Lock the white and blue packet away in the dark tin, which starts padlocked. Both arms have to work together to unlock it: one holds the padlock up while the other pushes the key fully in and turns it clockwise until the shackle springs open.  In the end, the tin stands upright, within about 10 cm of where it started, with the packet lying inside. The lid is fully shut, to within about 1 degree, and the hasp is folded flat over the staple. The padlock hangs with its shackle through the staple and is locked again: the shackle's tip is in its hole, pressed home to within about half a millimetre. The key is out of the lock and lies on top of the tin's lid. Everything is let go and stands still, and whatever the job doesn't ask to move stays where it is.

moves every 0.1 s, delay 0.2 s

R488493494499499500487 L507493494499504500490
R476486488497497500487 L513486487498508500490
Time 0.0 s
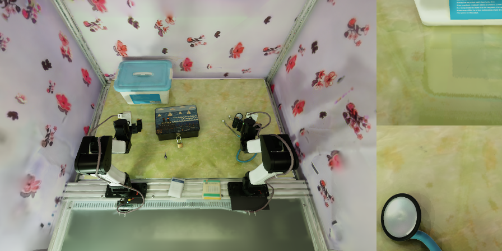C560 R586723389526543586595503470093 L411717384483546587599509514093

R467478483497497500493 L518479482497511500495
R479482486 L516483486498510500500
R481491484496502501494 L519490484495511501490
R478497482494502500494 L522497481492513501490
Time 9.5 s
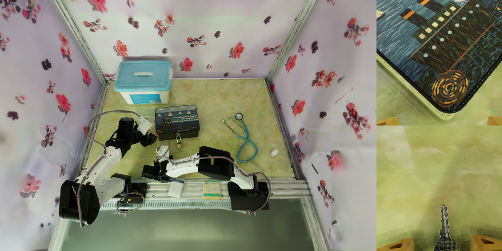C560 R467738337489566574599502513031 L452703360549565558576500435050

R504506503
R504506503
R504506503
R504506503
R504506503
R504506502
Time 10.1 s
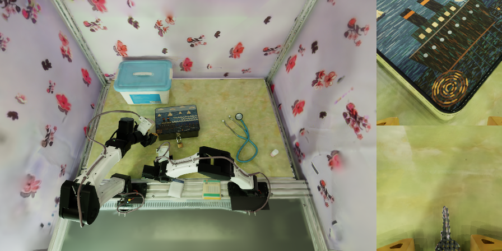C560 R467738337488565575599503513031 L452703360549565558576500435050

R504506501
R504506501
R504506500
R504506500498500498493
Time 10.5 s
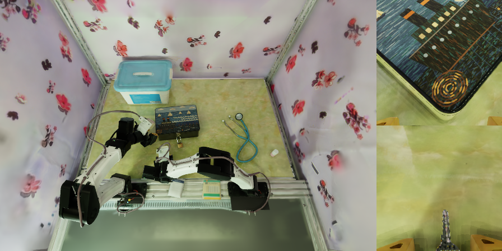C560 R467738338488563576599503514031 L452703360549565558576500435050

R504506499498500498493
R503506499
R503506499
R503506499
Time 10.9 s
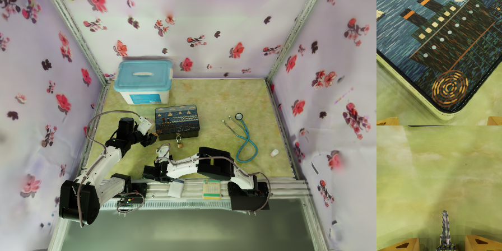C560 R467738338488563577599503514025 L452703360549565558576500435050

R504506499
R503506499498500498485
R503506499498500498485
R503506499498500498492
R504506499498500498495
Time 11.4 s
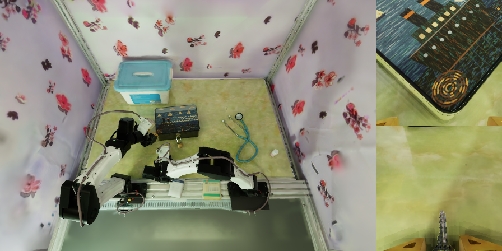C560 R467738338488563577599503514016 L452703360549565558576500435050

R504506499498500498495
R503506499498500498495
R503506499498500498505
R503506499498500498500
R503506499
R503506499
R502505498
R502505498
R502505498
R502505499
R505493499 L502500499500499500500
R508481498 L504500498499497500500
R521475497500497499500 L507500495498493500500
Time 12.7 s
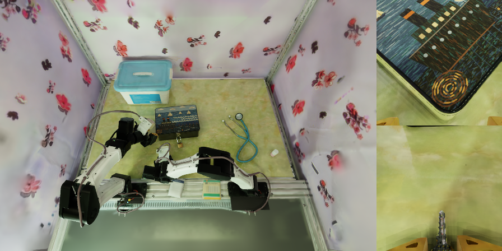C560 R467738338488563577599503514015 L452703360549565558576500435050

R535469496502496500500 L508500495497488500500
R530469498502496501500 L502499497498486500500
R523468499504495506500 L499499498498483501500
R520468501506494510500 L498500498497480501500
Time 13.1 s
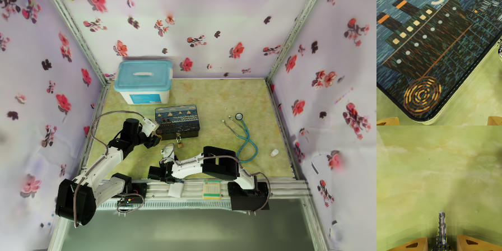C560 R475738337490563577599497515015 L457704358550566555575499433050

R529469500507494510500 L502502496497479501500
R526467502508493512500 L503501496497476501500
R523466504510493514500 L502499498497474501500
R523468505511493514500 L502498500497472501500
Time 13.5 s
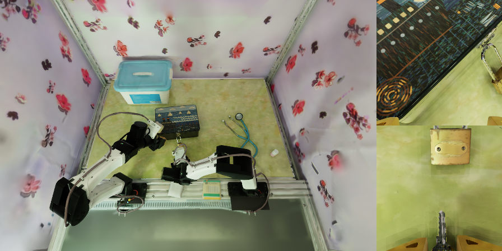C560 R491736336488563577597492522015 L463704354545569557580497440050

R523470507511494514500 L502500503497470501500
R522471509511494514500 L502504503497469502500
R521472510511495514500 L501505502497469502500
R522473512511495514500 L502505503498468502500
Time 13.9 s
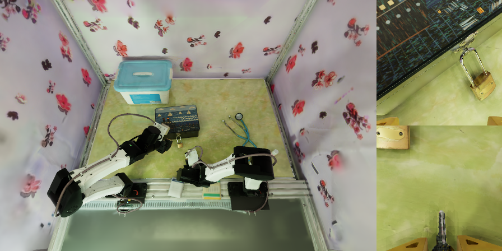C560 R505736335479559578595493530015 L470704351536573559588496452050

R522474512511495514500 L504505504498467501500
R515475511510496514500 L501505504499470501500
R502474508508497514500 L502508504499468502500
R490474506506497514500 L502509504499468503500
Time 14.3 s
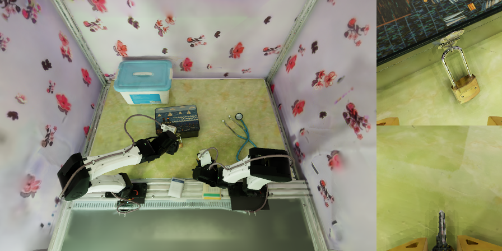C560 R517735337474554580593493535015 L476707349524577559595495468050

R486475505505498513500 L499508504500473503500
R487478505504499512500 L495507504501475503500
R488480504503500511500 L491506504502477504500
R489481504502500511500 L495506504502480504500
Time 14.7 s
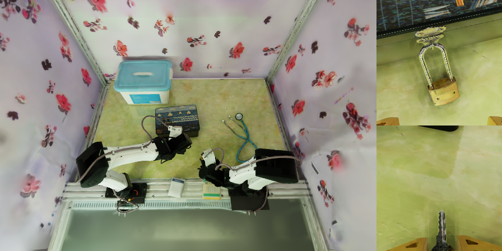C560 R521734338470549582592493538015 L483710347510581558599494491050

R491482504502500510500 L493506504502482505500
R491482504502500510500 L489505504503484505500
R490482503502500511500 L489504504503486506500
R489482503502500511500 L489505503503487506500
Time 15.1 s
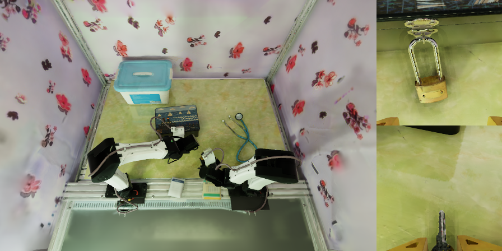C560 R521733338470549582592494538015 L487712347504582557600493504050

R489482503502500511500 L489504504503489506500
R489482503502500510500 L487503504504490506500
R490483503501500510500 L486502504504491507500
R490483503501500510500 L487501504504492507500
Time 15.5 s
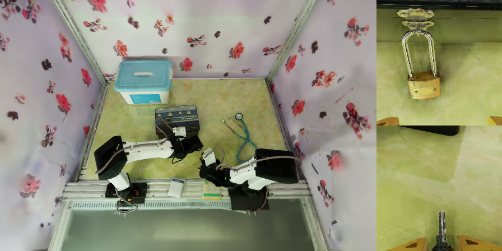C560 R521733338469548582592494538015 L489714347499584555599493512050

R490483503501500510500 L487501505504493507500
R490483503502500510500 L485500505505493507500
R490483503502500510500 L484500505505494507500
R490483503502500510500 L484500505505495507500
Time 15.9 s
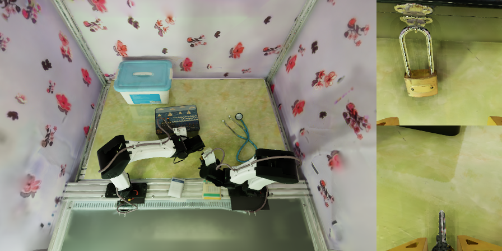C560 R521733338469549582592494538015 L489714347498584554599493515050

R490483503501501510500 L484500505505495507500
R490483503501501510500 L484500505505495507500
R490483503501501510500 L484500505505495507500
R490483503501500510500 L484500505505495507500
R490483503502500510500 L484500505505496507500
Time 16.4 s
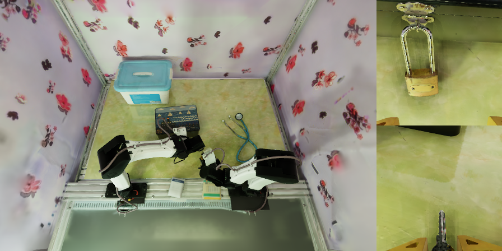C560 R521733338469548582592494539015 L489714346497584554598493517050

R490483503502500510500 L484500505505496507500
R490483503502501510500 L484500505505496508500
R490483503501501510500 L484500505505496508500
R490483503501501510500 L484500505505496507500
R490483503502501509500 L484500505505496507500
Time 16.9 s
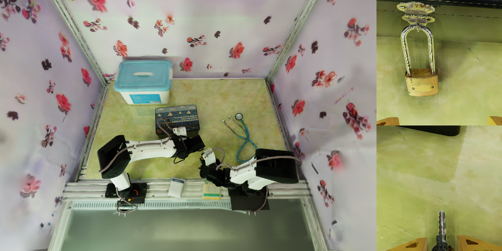C560 R521733338469548582592494539015 L489714346497584554598493517050

R490483503501501509500 L484500505505496507500
R490483503501501509500 L485500505505496507500
R490483503502501509500 L484500505505496507500
R490483503502501509500 L486500505504496507500
R490483503501501509500 L487501504504496506500
R490483503501501509500 L487501504504496506500
R490483503501501509500 L488500504504497506500
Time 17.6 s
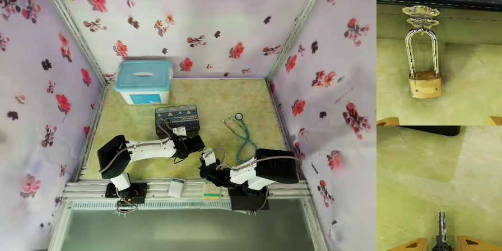C560 R521733338469548582592494539015 L489714347496584555598494518050

R490483503502501509500 L488500504504497506500
R490483503502501509500 L488500504504497506500
R491485503501501508500 L489500504504497505500
R491486503501501508500 L489500504504497505500
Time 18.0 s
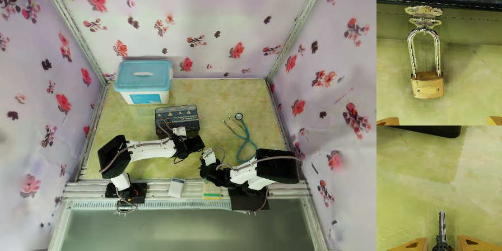C560 R521733338468548582592495539015 L488714347495584555598494518050

R491486503501501508500 L489500504504497505500
R491486503501501508500 L489500504504497505500
R491486503501501508500 L489500504504497505500
R491487503501501508500 L490501503503497505500
R491487503501501508500 L491501502502498504500
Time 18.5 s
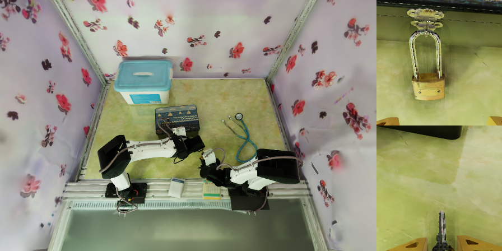C560 R521732338468548582592496539015 L488714347494583556598494519050

R492487503501501508500 L494502501501499503500
R492486503501501508500 L496501500
R491487502501500508500 L496501500
R491487503501501508500 L497501499
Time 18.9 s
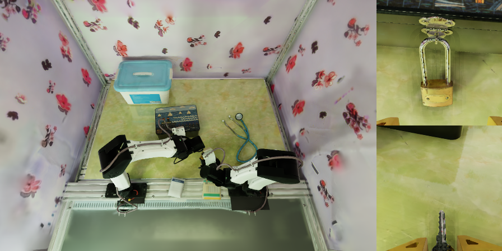C560 R521732338468548582592496539015 L486714347491582557598497520050

R492487503501501507500 L497501499
R492487503501501507500 L497501499
R492487503501501507500 L497514502
R492487502501501507500 L497526505499499501500
R492487503501501507500 L497535507499499501494
R492489502501501507500 L499535509499499499494
R493490502501500506500 L503524510500499497500
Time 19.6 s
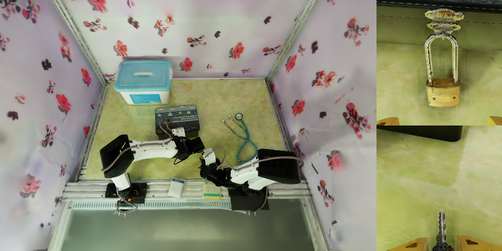C560 R520732339467547582592497539015 L485718347488582556598500520048

R493490502501500506500 L504518512501499496500
R493490502501500506500 L503516512501500496500
R493490502501500506500 L501517511
R493490502501500506500 L500514510
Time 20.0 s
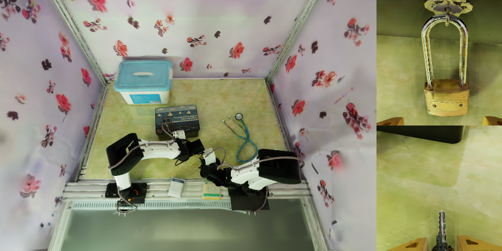C560 R520731339467547582592497539015 L485725348487582556598501522044

R493492502501500505500 L501512509
R495494501500500504500 L500511509
R496497500 L499510507
R497497500 L498511507
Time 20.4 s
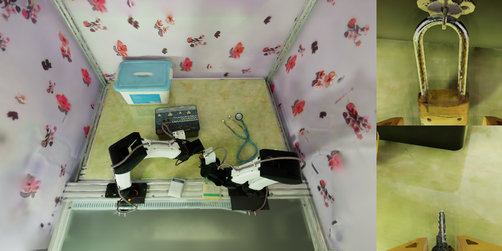C560 R519730339466545582592500538015 L485728350487581557598500522044

R497498500 L499511507
R497498500 L499511507
R497498500 L499510506
R497498500 L499508505
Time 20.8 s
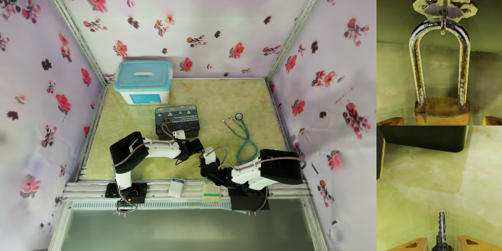C560 R519729339466545583592501538015 L485730351488581557598499522044

R497498500 L499507504
R497498500 L498507504
R497498500 L498507503
R497499500 L498507503
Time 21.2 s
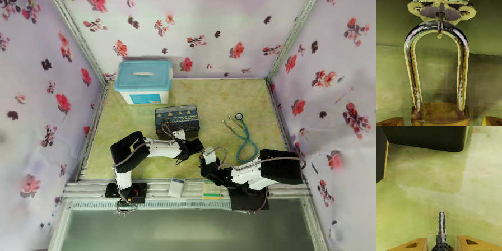C560 R519729339466545582592501538015 L486730352488581557598499522044

R497499500 L498507503
R498499500 L498506503
R498499500 L498506503
R498499500 L499505502
R498499500 L500505501
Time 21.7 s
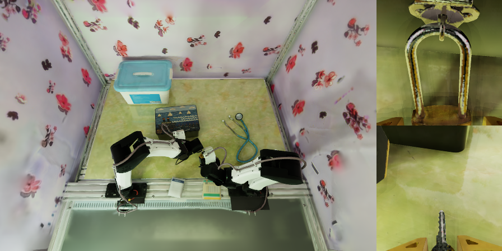C560 R519729339465545582592501538015 L485730352488581557598499522044

R498499500 L500505501
R498499500 L500504501
L501503500
L501503500
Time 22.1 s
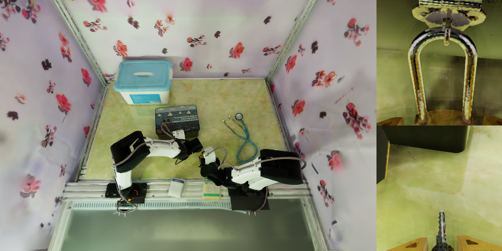C560 R519729339465545582592501538015 L485731353488581557598499522044

L501503500
L501503500
L501503500
L501503500
L500503499
L500502499
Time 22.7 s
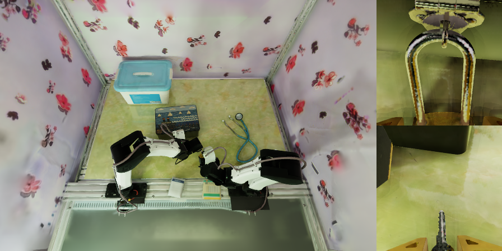C560 R518729339465545582592502538015 L485731353488581557598499521044

L500502499
L500503499
L500502499
L500502499
L500502499
L500502499
L500502499
L500500499499500499493
L500498499499500499493
L500498499498500499474
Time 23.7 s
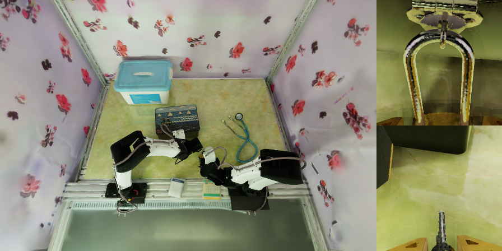C560 R518729339465545582592502538015 L485731353488581557598499521043

L501498499498500499478
L501498498499500499486
L501498498499500499487
L501498498499500499487
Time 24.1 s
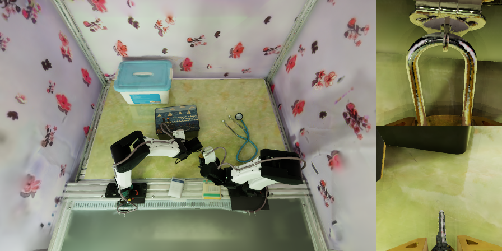C560 R518729339465545582592502538015 L485731353488581557598499521030

L501498498
L501498498
L501498498
L501498498
L502498499
L502498499
L503498499
L503498499
L503498499
L503498499
L503498499
L502498499
L502497500
L502497500
L502497500
L502497500
L502497500
L502497500
L502497500
L502497500
L502498500
L501498500
L501498500
L501498501
L501498501
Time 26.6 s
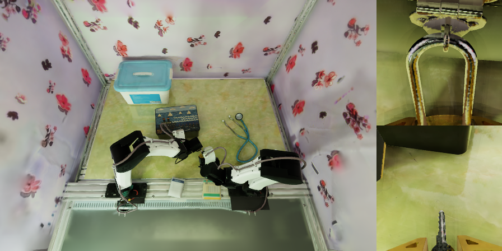C560 R518729339465545582592502538015 L485731353489582556598499521030

R492499500501502499500 L501498500499500500490
R484497500501504499500 L500499499497500499490
R478496500502506499500 L501497498494500499490
R481495500502508498500 L501496496492500498490
R486498501503509497500 L501495495488500498490
R488497501503510496500 L501494494486500497490
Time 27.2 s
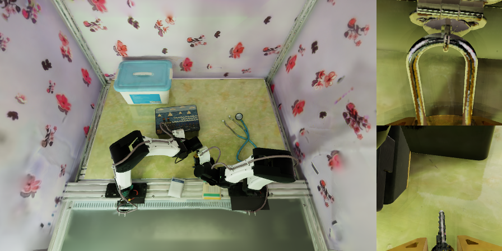C560 R510728339465545582593504537015 L485731353490584554598498521030

R488497501504510496500 L501493494484501497490
R489497501504510495500 L500492494483502497490
R491499503504510495500 L498492497482503497490
R491499504504509495500 L496491499482504497490
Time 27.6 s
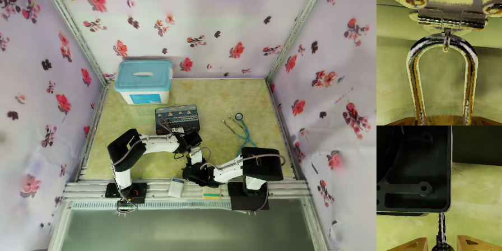C560 R503727339470545584595504532015 L486730352493590543597497523030

R492501505504509494500 L494491502482505498490
R492502506505509493500 L492492504483506499490
R491503508505509493500 L491493506486507500490
R492504509505508493500 L492495508488507501490
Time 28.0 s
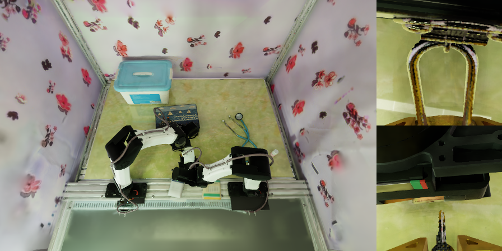C560 R495726339476544586597505525015 L486728352499597524597495523030

R494503510505508493500 L492499509491508502490
R497503511505508493500 L492502510493507503490
R502502509504506493500 L493505508496507503490
R507502511504505493500 L494505509498506504490
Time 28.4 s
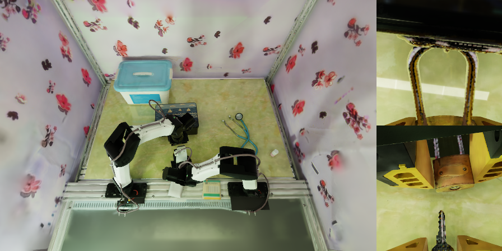C560 R486727341481543588598504519015 L484725355504599509598494521030

R510502513504505493500 L494506509500506504490
R509503514504505493500 L494505511501505504490
R509502511504504493500 L495505510501504504490
R510502509504503493500 L495505510501504504490
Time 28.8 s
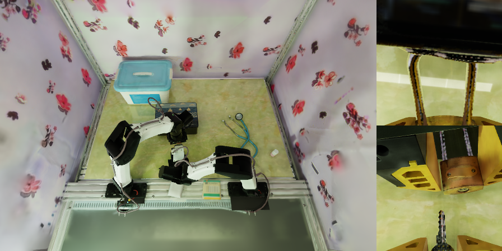C560 R484728343483543589599505516015 L483725355505600505598494518030

R510502509504502493500 L495505511502503504490
R509502511504502493500 L495505510502503504490
R508503512504502493500 L496505510502503504490
R507502510504502495500 L496505509502502504490
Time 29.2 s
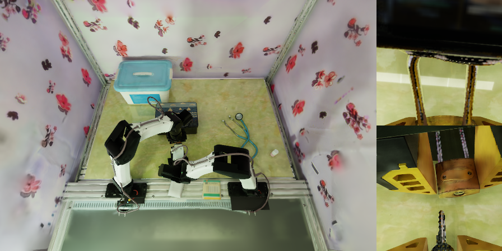C560 R484728345485543589599503515015 L482725356505600505599494516030

R506501508504501495500 L496505509502502504490
R505500506504501496500 L496504509502502504490
R506500506503501496500 L496504509502502504490
R507501505503502496500 L496504509502502504490
